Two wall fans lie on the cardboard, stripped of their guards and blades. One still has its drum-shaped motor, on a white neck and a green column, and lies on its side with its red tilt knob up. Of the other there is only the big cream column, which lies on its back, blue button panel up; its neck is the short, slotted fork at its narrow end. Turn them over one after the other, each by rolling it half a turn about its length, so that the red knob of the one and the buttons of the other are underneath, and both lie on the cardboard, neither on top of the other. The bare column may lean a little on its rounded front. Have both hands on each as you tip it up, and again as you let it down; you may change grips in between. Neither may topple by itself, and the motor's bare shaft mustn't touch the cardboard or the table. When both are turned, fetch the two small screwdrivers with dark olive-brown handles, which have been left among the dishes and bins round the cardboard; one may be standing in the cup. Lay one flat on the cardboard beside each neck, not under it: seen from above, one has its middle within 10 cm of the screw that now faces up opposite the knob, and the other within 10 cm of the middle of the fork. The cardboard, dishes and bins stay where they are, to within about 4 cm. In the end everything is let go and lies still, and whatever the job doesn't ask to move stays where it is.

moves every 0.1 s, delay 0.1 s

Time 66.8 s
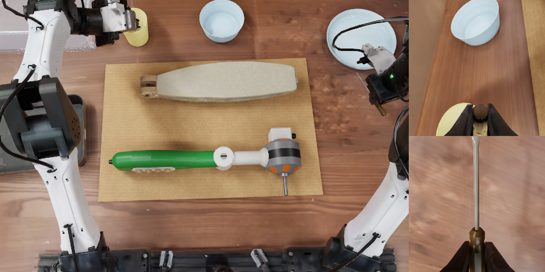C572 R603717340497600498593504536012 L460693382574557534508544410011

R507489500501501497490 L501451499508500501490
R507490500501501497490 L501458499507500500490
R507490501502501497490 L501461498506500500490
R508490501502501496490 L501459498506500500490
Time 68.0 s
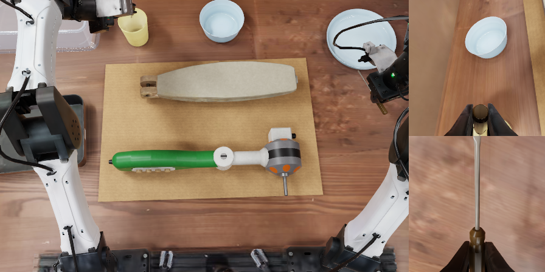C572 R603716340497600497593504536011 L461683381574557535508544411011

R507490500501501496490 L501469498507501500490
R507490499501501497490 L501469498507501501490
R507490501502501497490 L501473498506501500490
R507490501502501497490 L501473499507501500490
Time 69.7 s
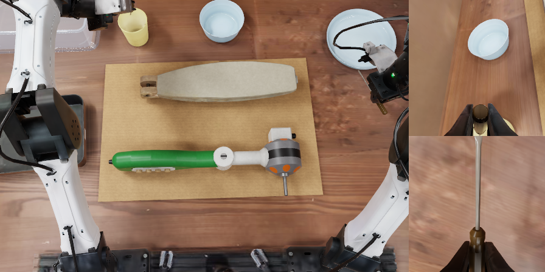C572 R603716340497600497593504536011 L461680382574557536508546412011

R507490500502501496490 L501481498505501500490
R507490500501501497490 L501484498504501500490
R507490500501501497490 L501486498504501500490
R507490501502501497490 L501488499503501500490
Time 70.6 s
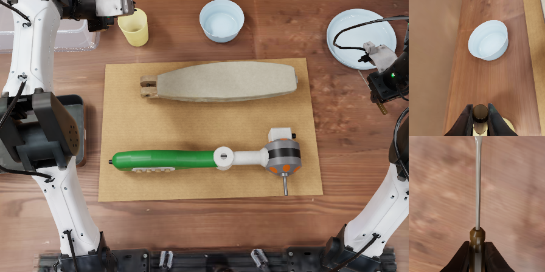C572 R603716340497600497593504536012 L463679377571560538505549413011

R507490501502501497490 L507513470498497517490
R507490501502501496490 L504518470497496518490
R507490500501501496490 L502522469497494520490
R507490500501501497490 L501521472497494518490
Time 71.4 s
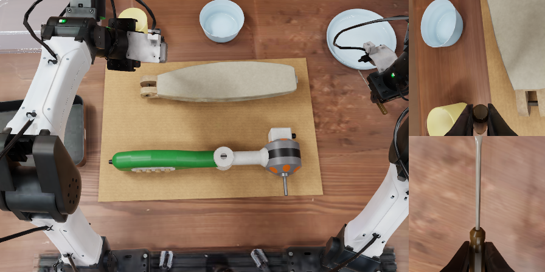C572 R603716340497600497593504536012 L472689354542583536489544411011

R507490501502501496490 L498523471498492520490
R507490500501501496490 L497521473497493519490
R507490500501501497490 L497523473497493520490
R507490501502501497490 L496526473498492521490
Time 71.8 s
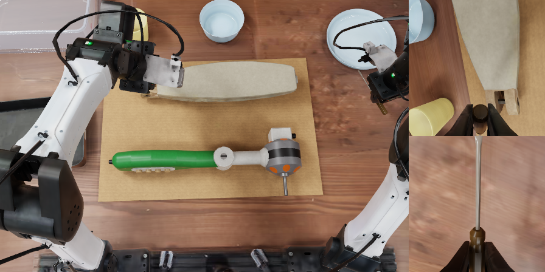C572 R603716340497600497593504536012 L475696344525590535484539410011

R507490501502501497490 L496524476498492519490
R507490501502501497490 L495527478499492520490
R507490501502501496490 L493530479499491521490
R507490501502501496490 L492527481499492519490
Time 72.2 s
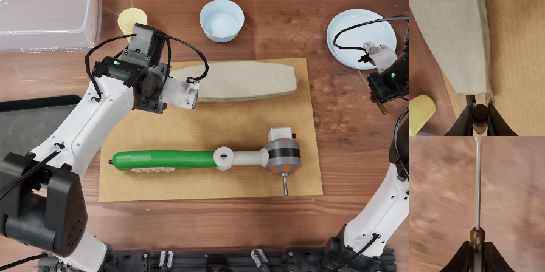C572 R603716340497600497593504536012 L477704336508594533479534408011

R507490500501501496490 L491531485499492520490
R507490500501501497490 L489537489499491522490
R507490501502501497490 L489539489498492521490
R507490501502501497490 L486547491496492522490
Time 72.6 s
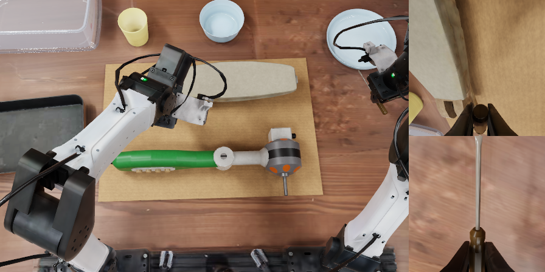C572 R603716340497600497593504536012 L478712332491594533478530407011

R507490501502501497490 L483548495497492523490
R501479499502497497490 L482548499498494519490
R496467498502493497490 L482545501498495514490
R490455498503489497490 L483534500498496510490
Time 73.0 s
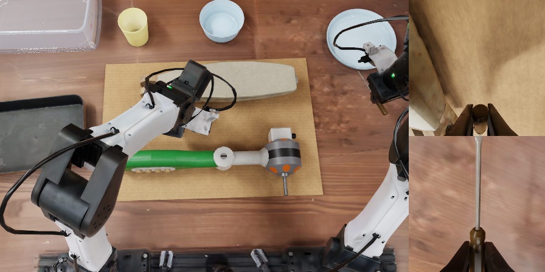C572 R603715338496600495593506537012 L477724333478592532477527406011

R487447502505487496490 L484527498498497508490
R483448502504486497490 L486523497498498506490
R480452501504485497490 L487522495497498506490
R479456499503486498490 L487523493496498505490
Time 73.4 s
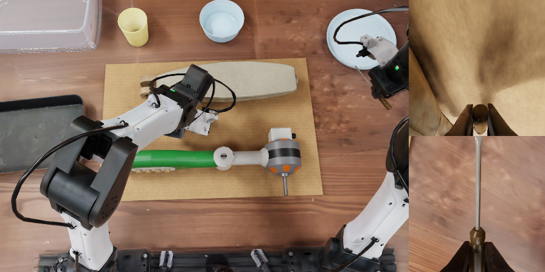C572 R597701338496600495587506549012 L476726334476591534478529407011

R478458497503486498490 L487523492495498505490
R474461497503486498490 L488522491494499505490
R469465495503486499490 L489521491494499504490
R468468494502486499490 L489521491494499504490
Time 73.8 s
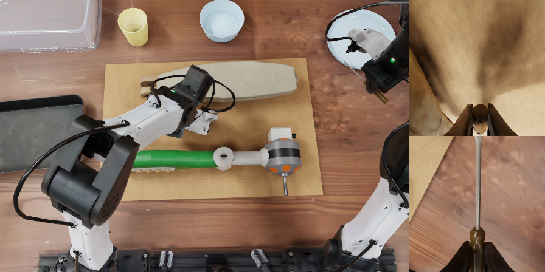C572 R588691336496600494579507561012 L476727335474590535478530407011

R465473493502486499490 L489519490494499504521
R463477493503486500490 L489518490494499504521
R462480492502487500490 L490516491494499504516
R460484489501487501490 L491507495497499502500
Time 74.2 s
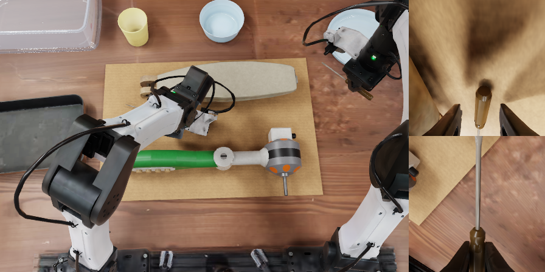C572 R573685333497600492567508574012 L475727334474590534477529407031

R459488489501488502490 L493499498499499501500
R459490488500488502490 L494493500501499500500
R459495485499488502490 L495481502504499499500
R458500484498488502490 L497469504506498497500
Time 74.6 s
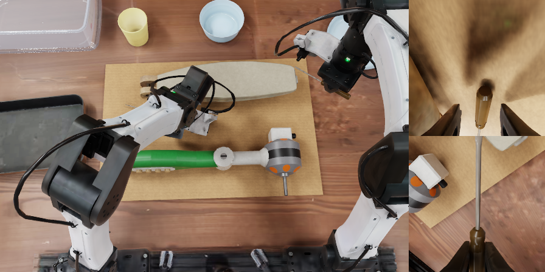C572 R561683332497600492556508582012 L476726335475590536478531407031

R460502484497488502490 L497465504507498497500
R461507486498489502490 L486468498504499499500
R462511486498489502490 L475471494500499500500
R463514486497489502490 L468474490498499502500
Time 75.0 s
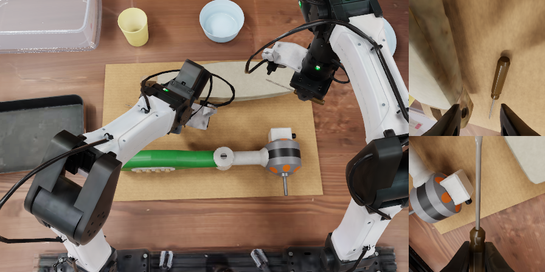C572 R548686328497599488543512590012 L474714335478589541480537409031

R466518487497489502490 L462480488496500503500
R469525489496489502490 L459486487494501504500
R472530488495489501490 L457489487493501505500
R476537489494488501490 L457489487493502505540
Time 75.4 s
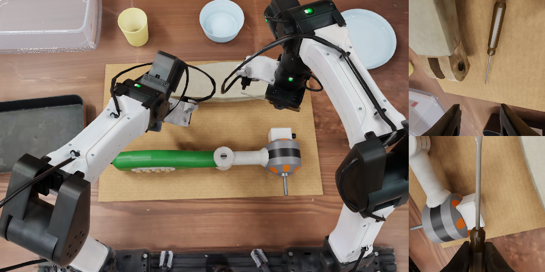C572 R537692325496599488531513594012 L462706333476589537482534408031

R479543489493487500490 L458489487493503504540
R482545488492487499490 L459489487493503504540
R484546488492486499490 L464491488494503504526
R485546488493486500490 L470493489494504504513
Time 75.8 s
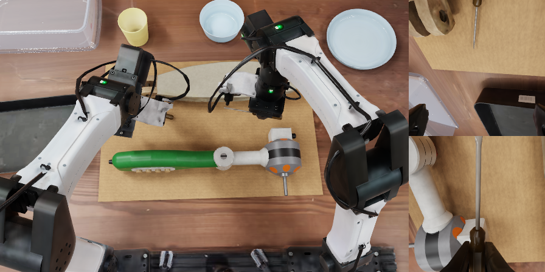C572 R530704324497599484518517597012 L449701330473590533482529406094

R487546488493486500490 L473494490494504503500
R490547487492486499490 L482498492495503502500
R493548486492485499490 L490500496497503502500
R496539487493488499490 L496501497498502501500
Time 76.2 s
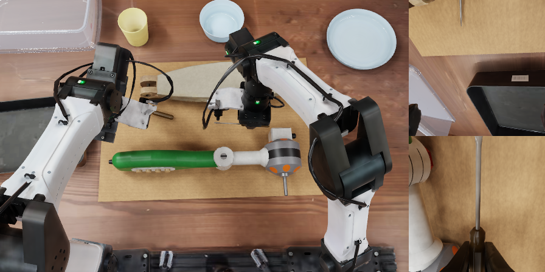C572 R525719322499598479502521598012 L444699328472591531479525406096

R499535487494492499490 L496501497
R500533489495495499490 L496501497
R501532488495497498490 L495501497
R502529487494498497490 L495501497
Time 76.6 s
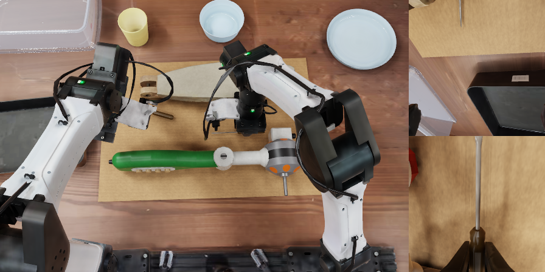C572 R525728321500597477498523597012 L444699328472591531479525406096

R501522488495499498490 L495501497
R501517490496499498490 L495501497
R501513490496499498490 L495501497
R502513490496499498490 L496501497
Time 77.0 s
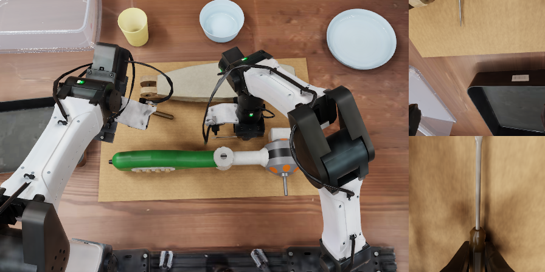C572 R525730321501597477497523597012 L443699328472591530478525406096

R502511490496499498521 L497501498
R502509490496499498521 L498501498
R499498496500499500516
R497489506506499502500
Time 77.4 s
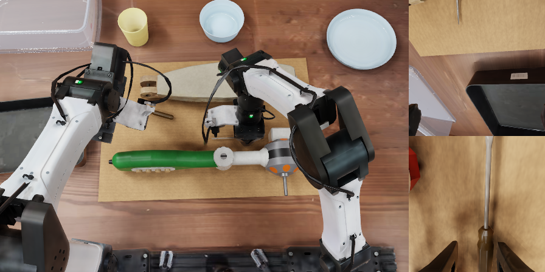C572 R525729319500597475497525597031 L443699328472591530478525406096

R495475510510499504500
R495461510513499506500
R496460509513499506500
R499459505510499505500
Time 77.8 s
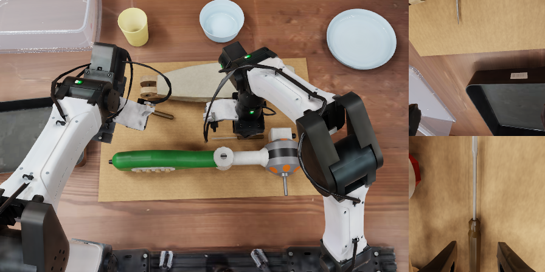C572 R522719323494599487496512599031 L443699327472591530478524405096

R502461501507500503500
R502458500507500503500
R500453502507500503500
R499452505507500503500
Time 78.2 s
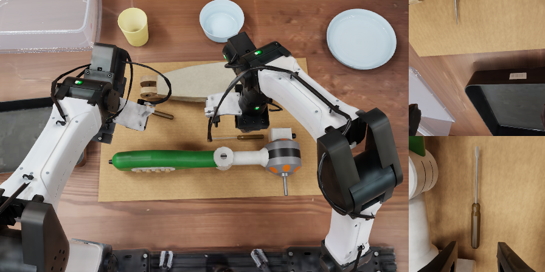C572 R523709322492599491495509600031 L443700327472591530478524405096

R499458505506500503500
R499466504505500502500
R499472503504500502500
R500476503503500502540
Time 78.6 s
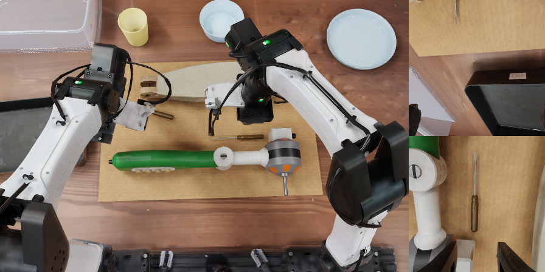C572 R522699323490599494495505600031 L443700327472591530478524405096

R500478502503500501540
R500479502503500501540
R500480502503500502526
R500481502503500501514
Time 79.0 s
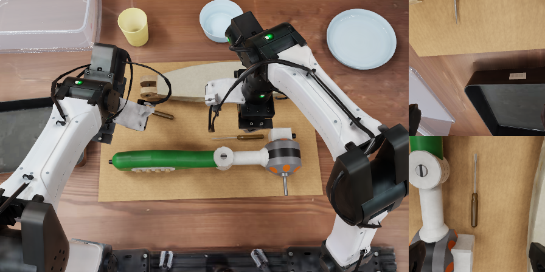C572 R522695323490599494494505600094 L443700327472591530478524405096

R500481501503500501500
R500482502503500501500
R500485502503500501500
R500488501
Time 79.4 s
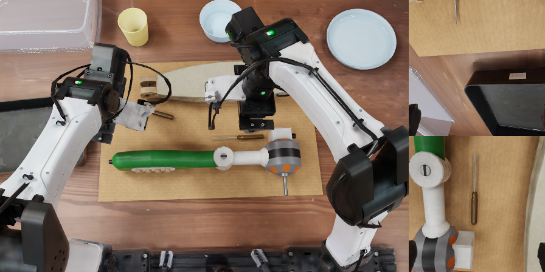C572 R522692324490599495494505600096 L443700327472591530478524405096

R501490500
R501490500
R501490500
R501490500
R501490500
R501490500
R500491501
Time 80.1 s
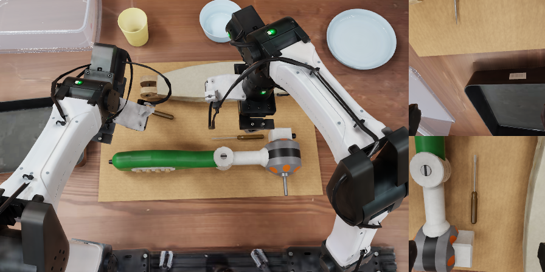C572 R522691324489599495494504600096 L443700327472591530478524405096

R500494501
R501498501
hold
hold
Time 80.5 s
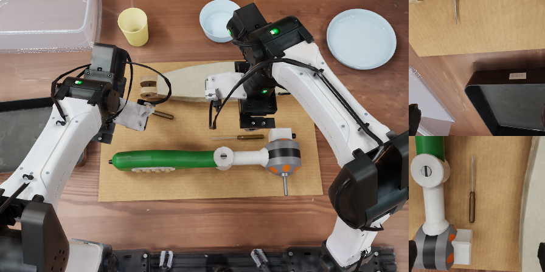C572 R522690324489599497494502600096 L443700327472591530478524405096

hold
hold
hold
hold
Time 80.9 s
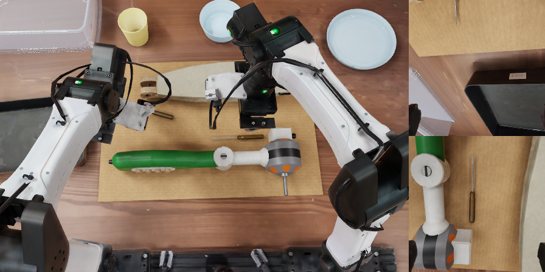C572 R522690324489599497494503600096 L443700327472591530478524405096

hold
hold
hold
hold
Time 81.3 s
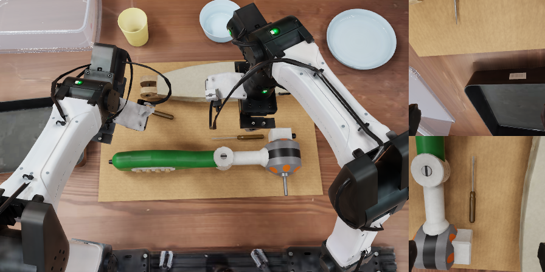C572 R522690324489599497494503600096 L443700327472591530478524405096

hold
hold
hold
hold
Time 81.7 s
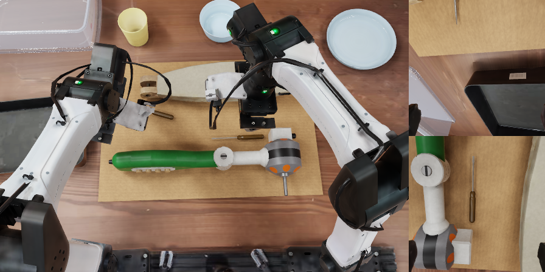C572 R522690324489599497494503600096 L443700327472591530478524405096

done
